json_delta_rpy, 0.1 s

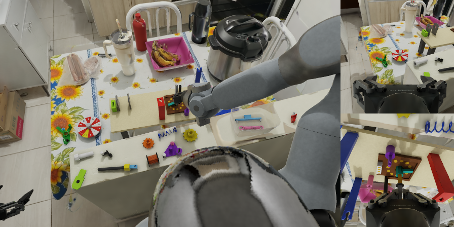R 553 -118 247, 68 12 -72, -17 99 1, 10. L 293 468 295, 73 -30 -61, -37 -93 2, 102. Camera 4 48 1019, 51 -13 -85, -25 -97 0

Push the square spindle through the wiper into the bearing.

{"right": {"position": {"x": 0.6, "y": -0.1, "z": -1.4}, "rotation": {"roll": -0.1, "pitch": -0.1, "yaw": 0.1}, "grip": 0.00}}
